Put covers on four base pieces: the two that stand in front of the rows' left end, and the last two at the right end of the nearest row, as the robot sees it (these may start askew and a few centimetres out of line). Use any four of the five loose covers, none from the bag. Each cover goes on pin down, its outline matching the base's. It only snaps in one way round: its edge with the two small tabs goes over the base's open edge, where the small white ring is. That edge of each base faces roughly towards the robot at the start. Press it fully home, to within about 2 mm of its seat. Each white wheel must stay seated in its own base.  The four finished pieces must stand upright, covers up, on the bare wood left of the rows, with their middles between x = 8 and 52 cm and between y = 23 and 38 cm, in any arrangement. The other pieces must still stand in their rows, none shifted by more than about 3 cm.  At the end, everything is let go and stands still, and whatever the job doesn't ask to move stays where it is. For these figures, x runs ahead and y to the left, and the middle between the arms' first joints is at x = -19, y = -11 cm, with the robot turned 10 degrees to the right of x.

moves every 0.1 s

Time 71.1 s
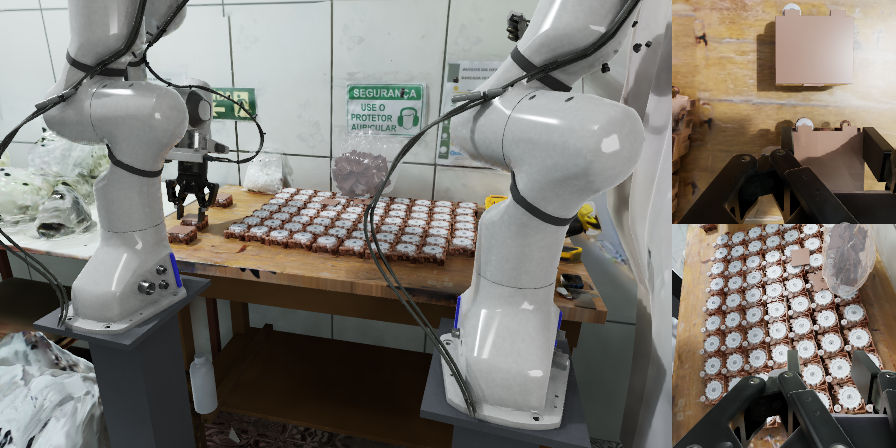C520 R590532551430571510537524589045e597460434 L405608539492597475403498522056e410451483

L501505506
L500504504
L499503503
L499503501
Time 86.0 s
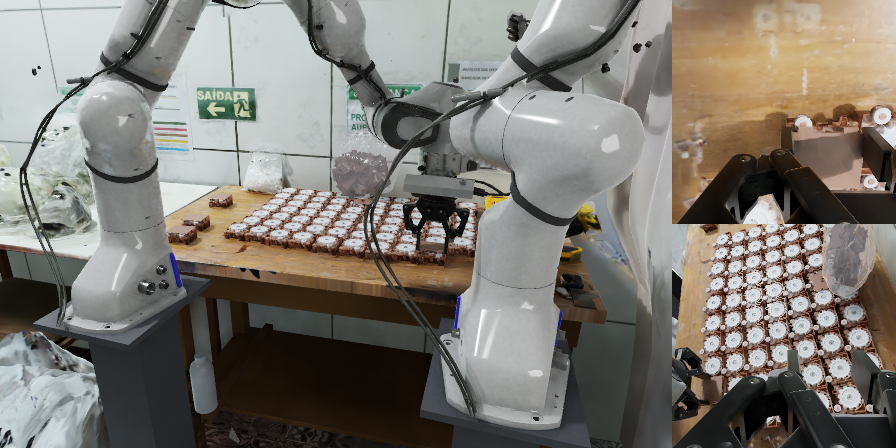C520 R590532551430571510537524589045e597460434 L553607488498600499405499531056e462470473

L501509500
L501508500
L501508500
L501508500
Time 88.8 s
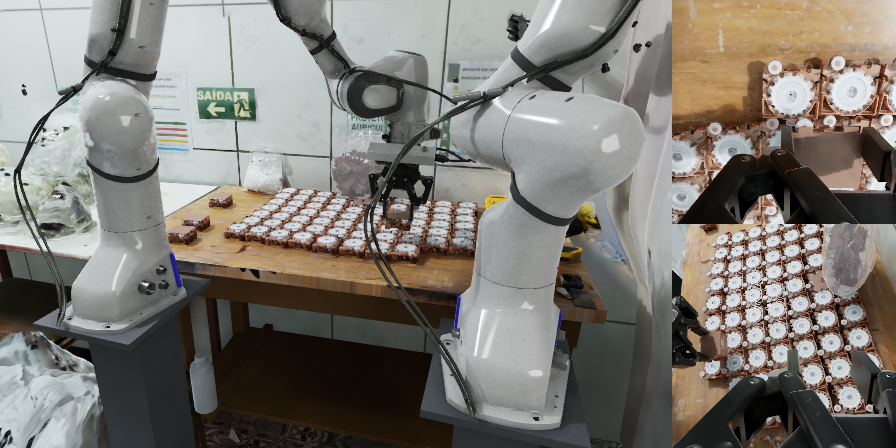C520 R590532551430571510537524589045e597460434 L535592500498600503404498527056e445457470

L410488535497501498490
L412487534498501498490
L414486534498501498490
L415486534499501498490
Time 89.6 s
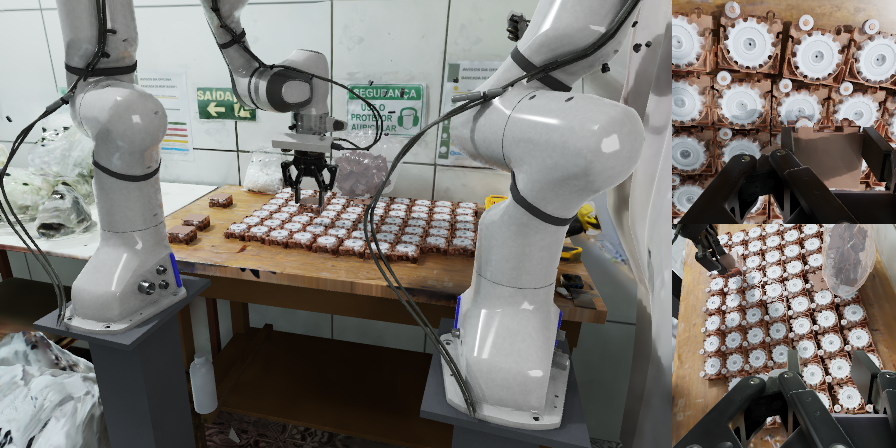C520 R590532551430571510537524589045e597460434 L481592527497600501403497524056e421448467

L420489535499501497490
L421489536499502497490
L422490537500502497490
L422490538500502498490
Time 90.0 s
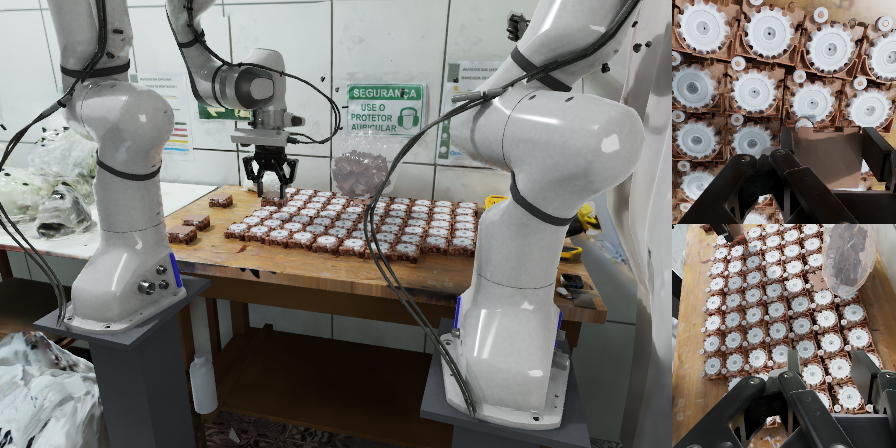C520 R590532551430571510537524589045e597460434 L459592538498600500403498522056e414447466

L422491538501503498490
L422491539501503498490
L422492540501503499490
L423492541
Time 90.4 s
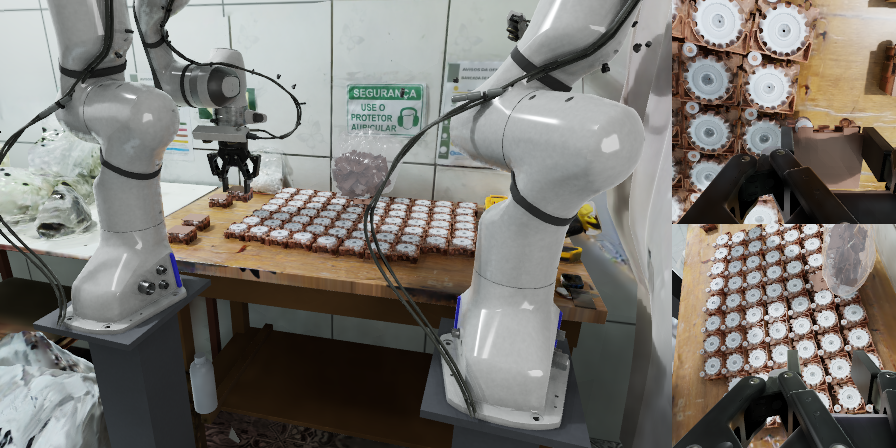C520 R590532551430571510537524589045e597460434 L435591549499600500402499521056e409447467

L425492544500503499490
L434502542
L442512538
L465526527498503500490
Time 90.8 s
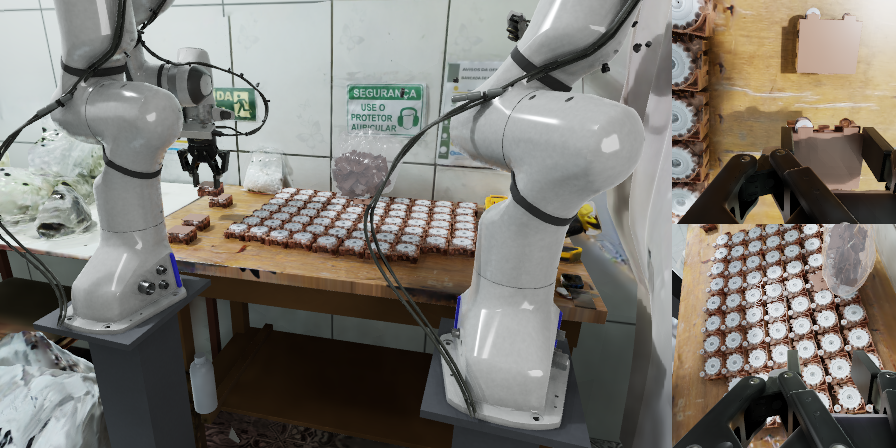C520 R590532551430571510537524589045e597460434 L411592560500600502402499521056e408448473

L482537519498503500490
L496538513
L501534510
L503524510
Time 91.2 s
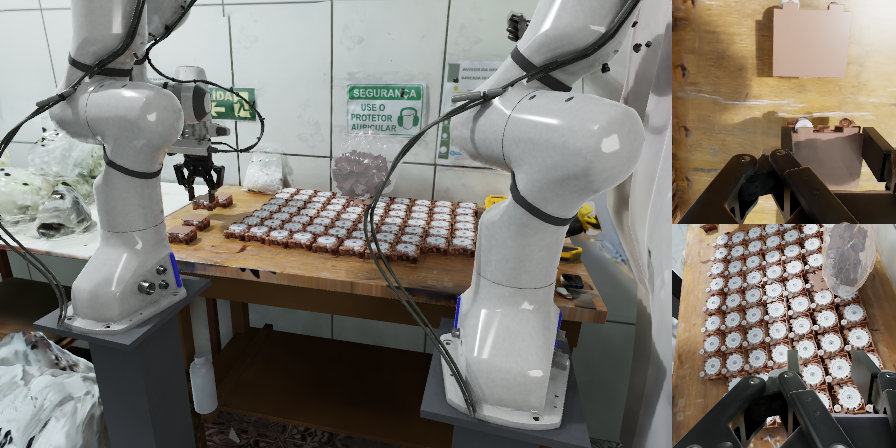C520 R590532551430571510537524589045e597460434 L407601562498600500402498521056e412451483

L503516510
L502510510500502498490
L502507509500502497490
L502505508500502497490
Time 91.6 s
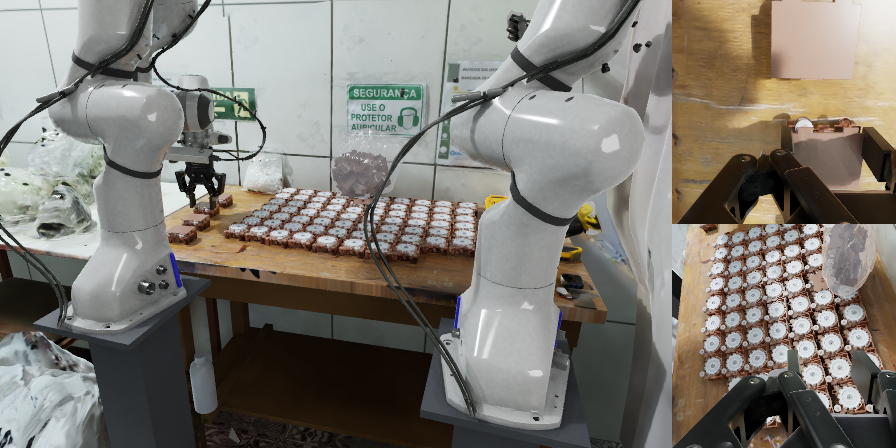C520 R590532551430571510537524589045e597460434 L407607562497600500402497521056e415454488

L503505507500502497490
L503505507500502497490
L504505507500502497490
L504503507500502497490
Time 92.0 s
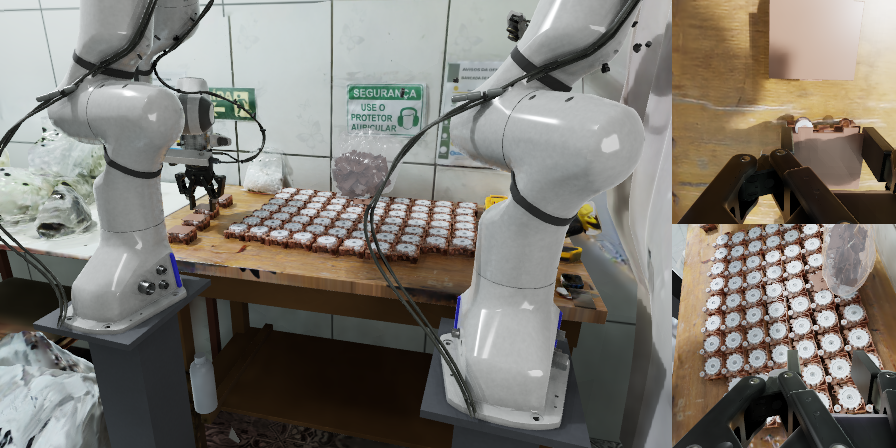C520 R590532551430571510537524589045e597460434 L407608563498600501402498521056e416455490

L504502506500502498490
L504502506500502498490
L504502506500502498490
L504502505500502498490
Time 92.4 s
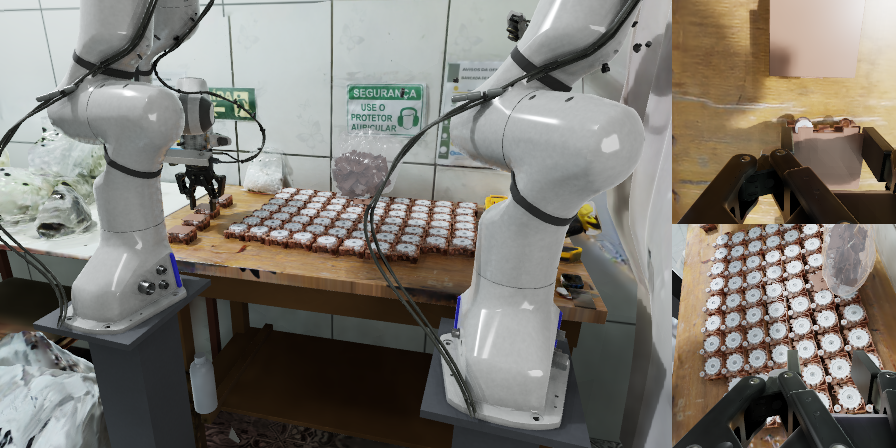C520 R590532551430571510537524589045e597460434 L407608563498600501402498521056e416455490

L503502505499502498490
L502502503
L501502501
L501502499
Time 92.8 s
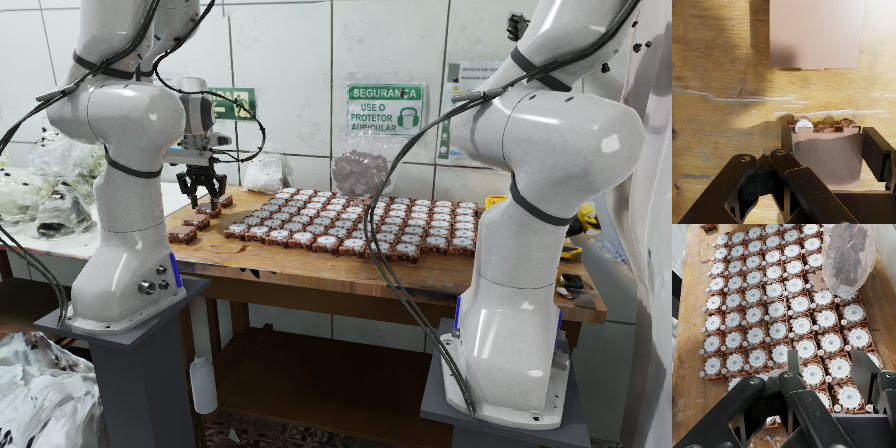C520 R590532551430571510537524589045e597460434 L408608564500600502402499522056e415455490

L501502499
L501502499
L501502499499501500532
L501502498499501500532
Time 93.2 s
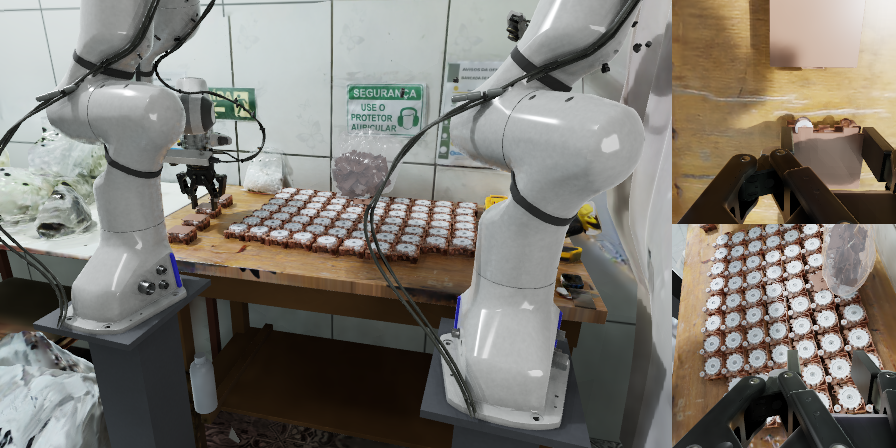C520 R590532551430571510537524589045e597460434 L408609564499600501403499522060e416455491

L501502498499501500532
L500501499499501499525
L500498501500500499515
L500497501500500499506
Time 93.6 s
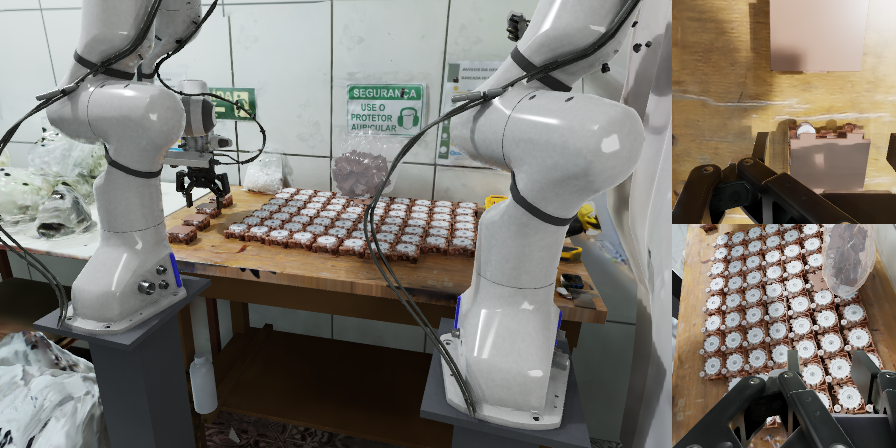C520 R590532551430571510537524589045e597460434 L408610564499600501403499523089e416456492

L500496500
L500497499
L501497498
L501497498
L501497498
L501498498
L501498498
L501490498
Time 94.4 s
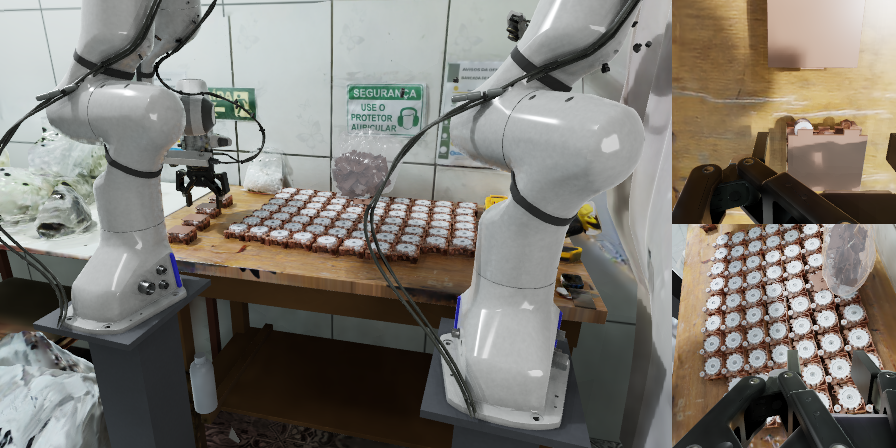C520 R590532551430571510537524589045e597460434 L408609565500600501403500523088e415455491

L501483498
L500468499
L499455499
L499448505
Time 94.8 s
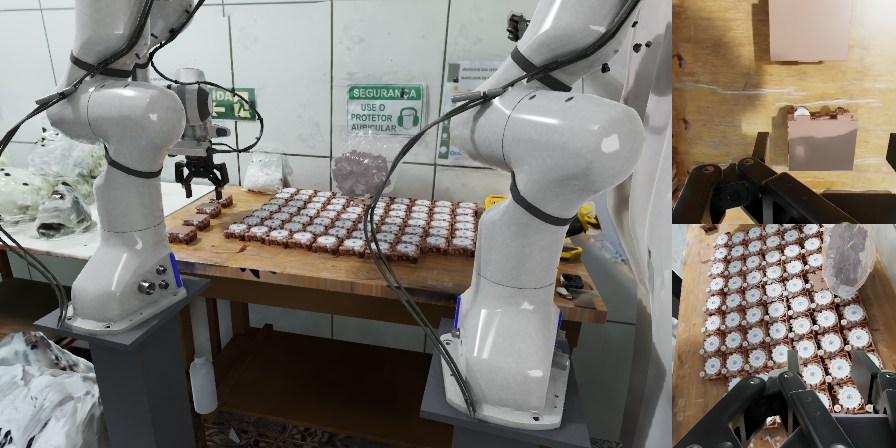C520 R590532551430571510537524589045e597460434 L408601565501600500403501525088e413453485

L502446511
L503456514
L503467516500498502500
L501483511499498503500
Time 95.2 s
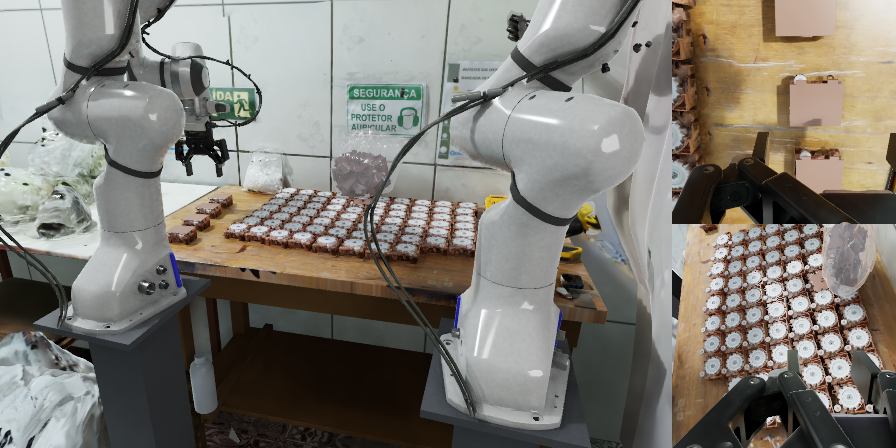C520 R590532551430571510537524589045e597460434 L409587569503600501403503525088e408449476

L499494506499498504500
L498501503499497504500
L497503502499497504500
L497503502499498504500
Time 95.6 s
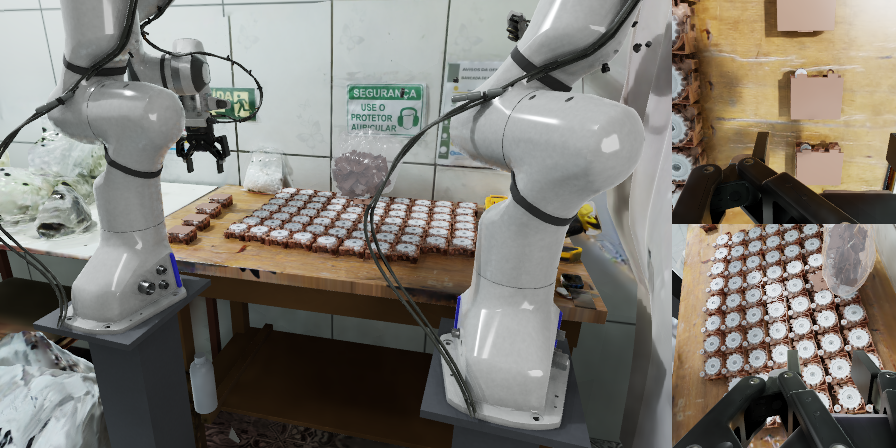C520 R590532551430571510537524589045e597460434 L409586570503600501403503525088e408449476

L497503502500498504500
L498503502500498503500
L499503502500498502500
L499503502
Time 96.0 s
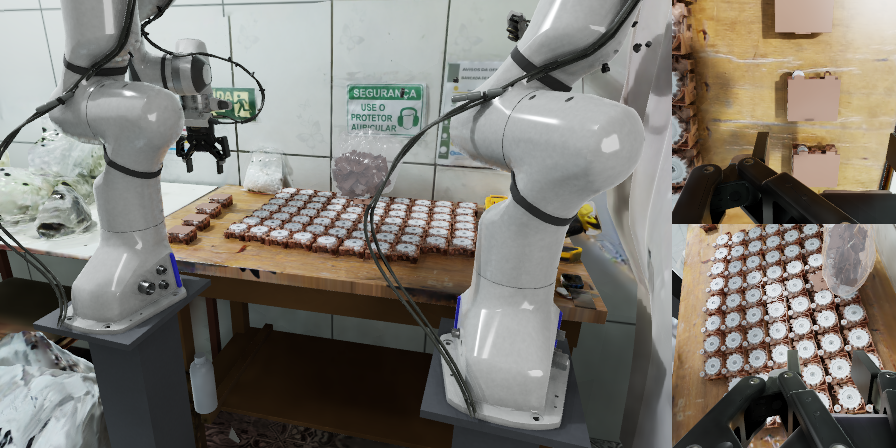C520 R590532551430571510537524589045e597460434 L409586570501600500403501523088e409449476

L498502502
L499502502
hold
hold
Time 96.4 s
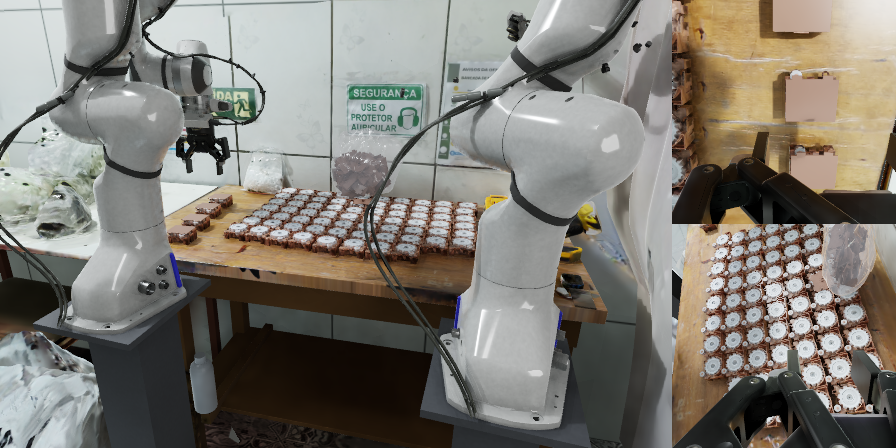C520 R590532551430571510537524589045e597460434 L409587570500600500403500523088e409449477

hold
hold
hold
hold
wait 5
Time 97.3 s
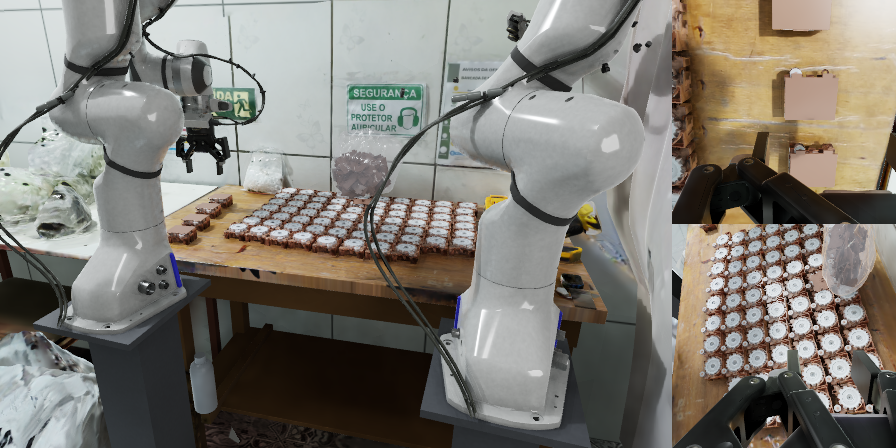C520 R590532551430571510537524589045e597460434 L409586571500600500403500523088e409449477

hold
hold
hold
hold
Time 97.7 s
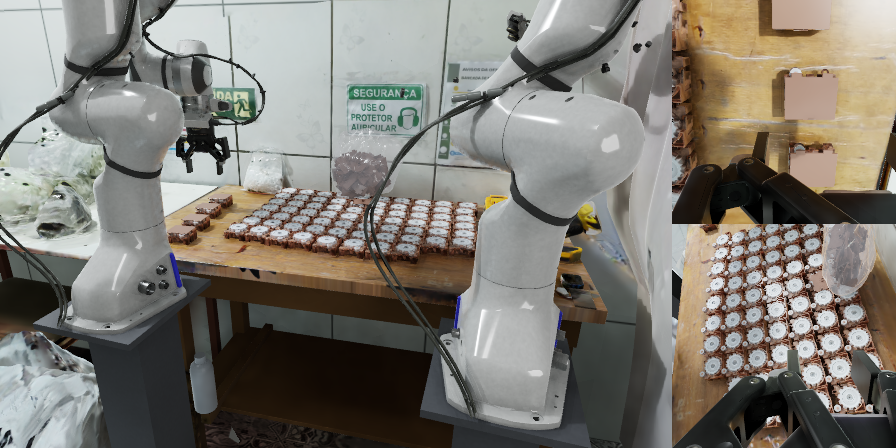C520 R590532551430571510537524589045e597460434 L409586571500600501403500523088e409449477

done
